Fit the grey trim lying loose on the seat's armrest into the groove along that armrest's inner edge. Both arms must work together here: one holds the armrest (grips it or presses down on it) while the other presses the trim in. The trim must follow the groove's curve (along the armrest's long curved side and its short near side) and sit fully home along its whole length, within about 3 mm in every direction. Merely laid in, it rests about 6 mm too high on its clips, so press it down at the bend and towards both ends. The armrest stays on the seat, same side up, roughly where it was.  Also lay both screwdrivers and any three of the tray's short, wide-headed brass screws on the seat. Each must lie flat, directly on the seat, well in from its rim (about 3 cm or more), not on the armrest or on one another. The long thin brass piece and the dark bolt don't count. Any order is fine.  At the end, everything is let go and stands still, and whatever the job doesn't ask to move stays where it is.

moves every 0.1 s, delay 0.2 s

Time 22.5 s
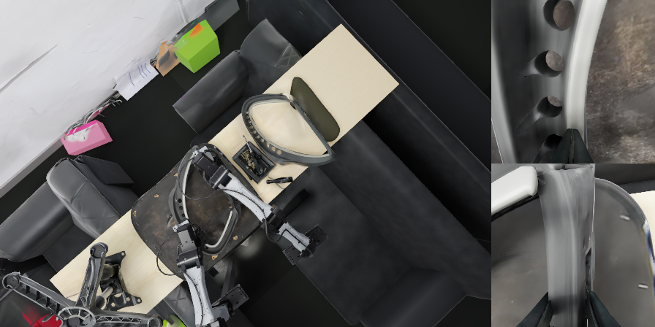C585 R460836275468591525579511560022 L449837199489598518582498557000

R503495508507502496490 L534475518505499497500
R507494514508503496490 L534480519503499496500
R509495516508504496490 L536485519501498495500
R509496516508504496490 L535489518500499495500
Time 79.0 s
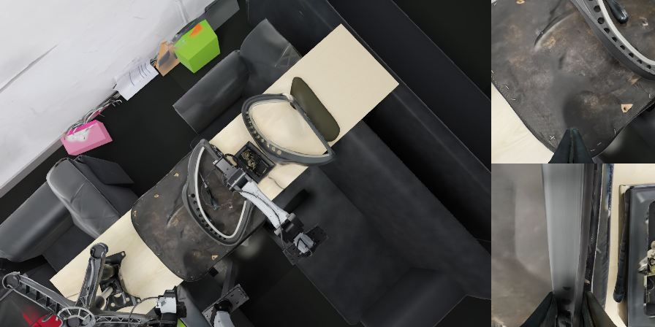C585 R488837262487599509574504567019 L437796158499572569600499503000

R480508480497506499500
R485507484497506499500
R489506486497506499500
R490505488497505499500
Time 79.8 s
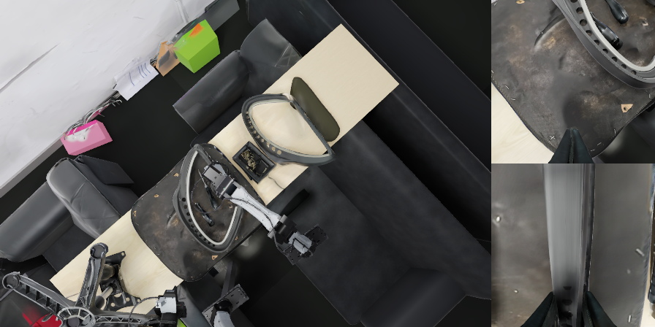C585 R479838256490599510578502562018 L437796158499572569600499503000

R491503489497504500500
R493503492498503501500
R495503493498503501500
R497503493497502500500
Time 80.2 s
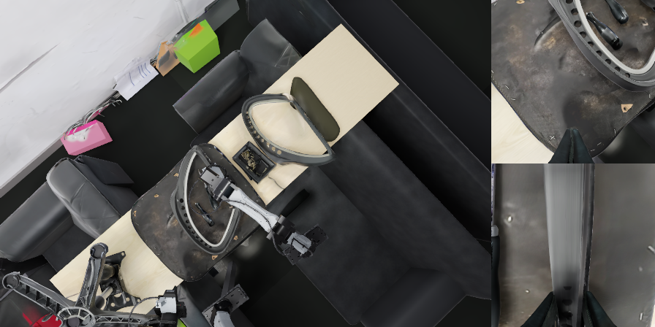C585 R477838254490599510579502561018 L437796158499572569600499503000

R497503493497502500500
R496503493498502501500
R496503494
R498503495
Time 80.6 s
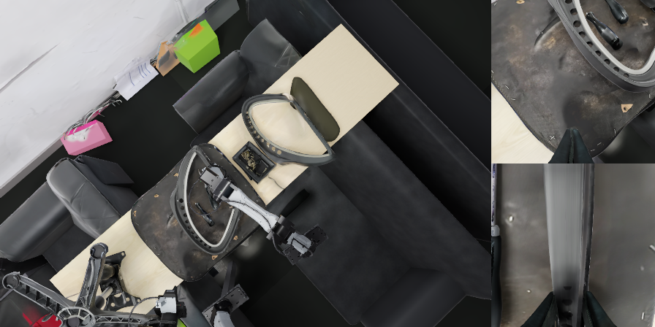C585 R477838254490599510580502560018 L437796158499572569600499503000

R499503496
R500503497
R500502498
R501502498
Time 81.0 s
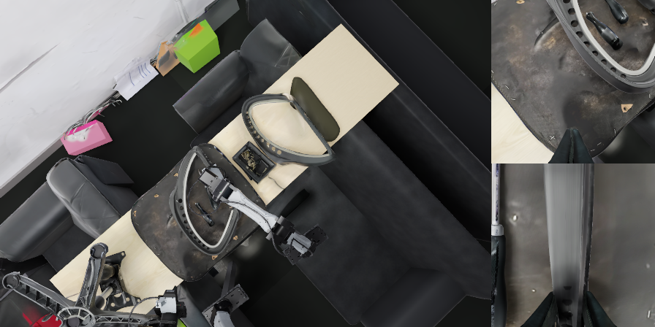C585 R476839253490599510581502559018 L437796158499572569600499503000

R501502498
R501502499
R501501499
hold
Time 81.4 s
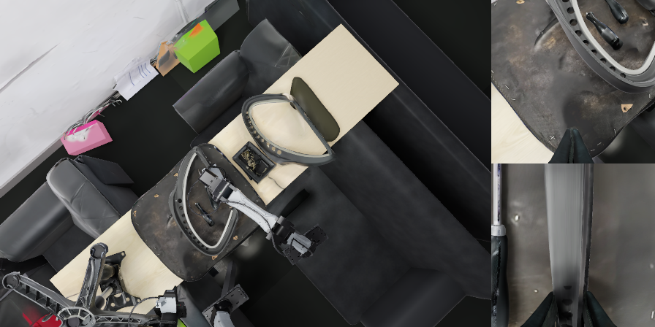C585 R476839253489599509581503558018 L437796158499572569600499503000

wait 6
R502500500504499498500
R502499500509499497500
R502498500512499496500
R503498501514499495500
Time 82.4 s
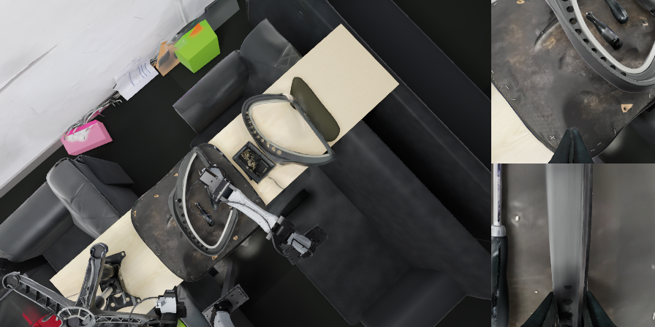C585 R476839253489599510581503558018 L437796158499572569600499503000

R504499503510500496500
R505500505507501496500
R506501506504501497500
R505501505503501497500
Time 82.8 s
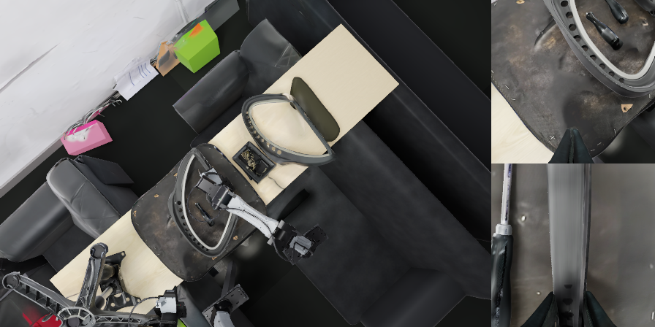C585 R475838251490598519580497560018 L437796158499572569600499503000

R505501505503501497500
R505501505503501497500
R505501505503501497500
R505501506503501497500
R505501505503501497500
R505501505503501497500
R505501505503501497500
R505501505503501497500
R505501506503501497500
R505501506503501497522
R505501505503501497522
R504497507504501498512
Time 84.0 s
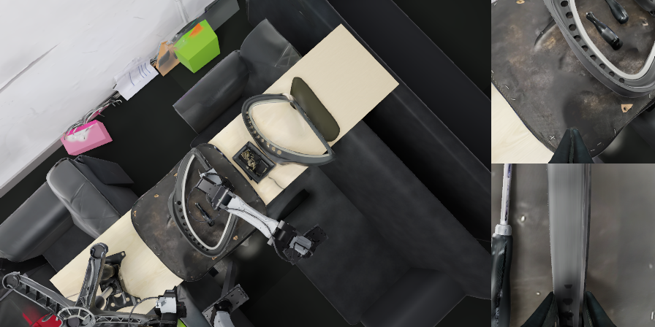C585 R475839251491598519580496560023 L437796158499572569600499503000

R503488510505501501500
R503485509505501502500
R501486507503501502500
R501472506505501506500
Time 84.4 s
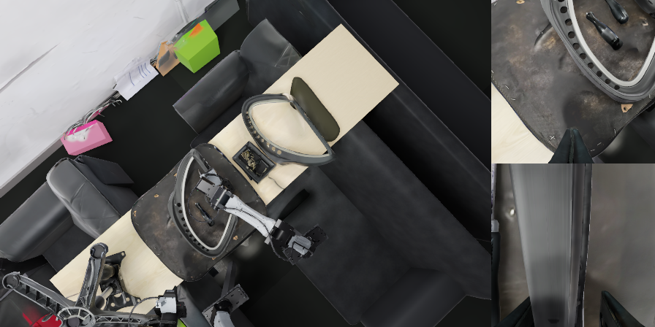C585 R476842251495598519580493560039 L437796158499572569600499503000

R500458505506501509500
R502445504507501512500
R505439506508502514500
R515455516504505512471
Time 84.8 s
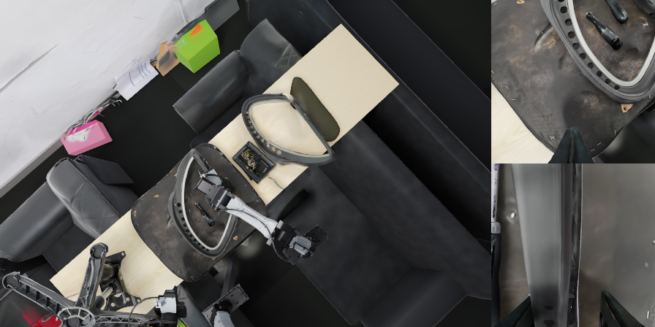C585 R476838251492597522580493560039 L437796158499572569600499503000

R524473527500507509471
R529490532496509506486
R528504529494507505500
R524511524493506505500
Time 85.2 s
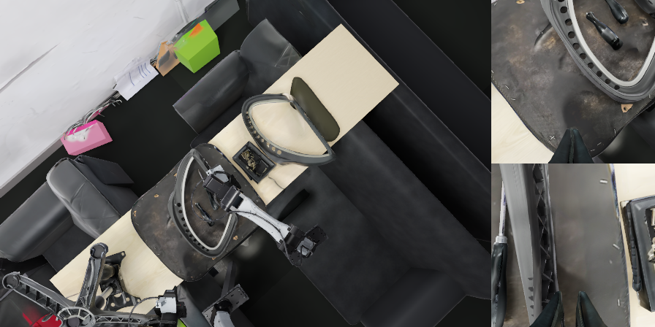C585 R481825258485595529585498553011 L437796158499572569600499503000

R523515523493505506500
R513508514495502506500
R514511514494502505500
R515515517494503505500
